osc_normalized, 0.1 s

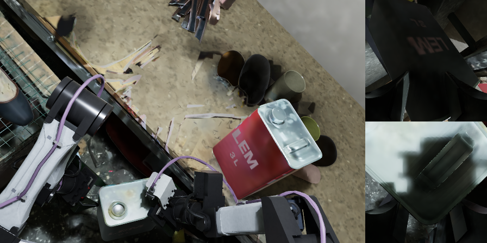R 196 -120 -86, 19 50 -85, 95 -29 5, 53. L 208 38 -129, 28 -68 -68, 78 -25 57, 51. Camera -70 177 870, 47 -27 -84, 17 -90 39

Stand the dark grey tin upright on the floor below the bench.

[0.000, 0.000, -0.019, 0.002, -0.006, 0.000, -0.11, -0.001, 0.001, -0.018, 0.000, 0.000, 0.000, -0.09]
